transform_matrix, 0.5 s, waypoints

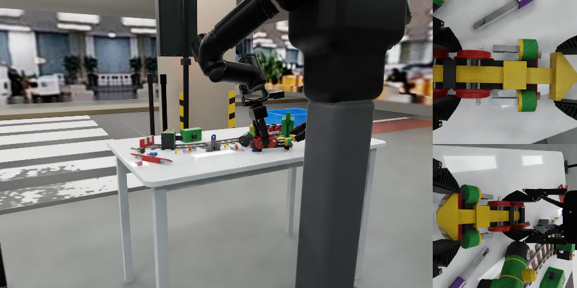R 300 -99 58, 26 81 -53, 95 -31 0, 60. L 339 24 41, -8 -24 -97, -96 29 0, 54. Camera -729 828 344, 86 -46 -23, -47 -88 0
right matrix: 0.160 0.952 0.263 0.300 0.500 -0.308 0.809 -0.099 0.851 0.002 -0.525 0.058; gripper: 0.060
left matrix: -0.283 -0.956 -0.078 0.339 -0.924 0.294 -0.244 0.024 0.256 0.003 -0.967 0.041; gripper: 0.054

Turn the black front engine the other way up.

right matrix: 0.162 0.953 0.257 0.302 0.501 -0.304 0.810 -0.086 0.850 -0.003 -0.527 0.057; gripper: 0.018
left matrix: -0.291 -0.953 -0.083 0.336 -0.918 0.302 -0.258 0.020 0.270 0.001 -0.963 0.040; gripper: 0.012
